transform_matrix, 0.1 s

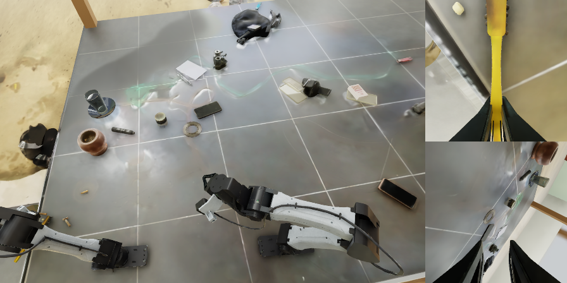R 199 -39 303, 65 50 -57, 20 62 76, 30. L 76 661 129, -5 -11 -99, -32 -94 12, 10. Camera -121 -50 1047, 54 -2 -84, -7 -100 -2
right matrix: -0.732 0.197 0.653 0.199 0.609 0.620 0.495 -0.039 -0.308 0.759 -0.573 0.303; gripper: 0.030
left matrix: 0.946 -0.321 -0.049 0.076 -0.324 -0.939 -0.112 0.661 -0.010 0.122 -0.993 0.129; gripper: 0.010

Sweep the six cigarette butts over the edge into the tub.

right matrix: -0.731 0.195 0.654 0.199 0.609 0.619 0.496 -0.039 -0.309 0.760 -0.571 0.303
left matrix: 0.920 -0.386 -0.065 0.082 -0.391 -0.913 -0.118 0.683 -0.014 0.134 -0.991 0.124; gripper: 0.000
